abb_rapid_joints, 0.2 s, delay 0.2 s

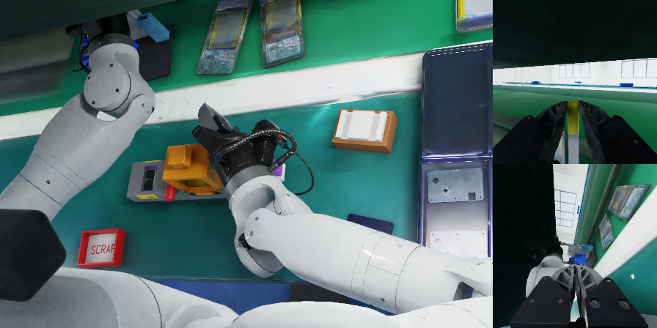R joints -69 -65 13 -104 110 -37 0, 378 153 129, 78 63 -3, 6 -13 -99, 0. L joints 63 -45 -47 -84 -43 -16 50, 617 382 224, 90 40 15, 40 -91 0, 18. Camera 19 -339 817, 32 48 -82, 17 -88 -45
T_ROB_R: MoveAbsJ [-69.2,-65.4,12.6,-103.7,110.5,-37.1,-0.4], vmax, fine, tool0;
T_ROB_R: g_MoveTo 0.0;
T_ROB_L: MoveAbsJ [63.1,-44.9,-46.6,-84.2,-43.2,-16.2,50.1], vmax, fine, tool0;
T_ROB_L: g_MoveTo 17.6;

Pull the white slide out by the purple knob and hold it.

T_ROB_L: MoveAbsJ [68.2,-47.9,-58.2,-93.4,-47.9,-0.6,53.5], vmax, fine, tool0;
T_ROB_L: g_MoveTo 0.0;
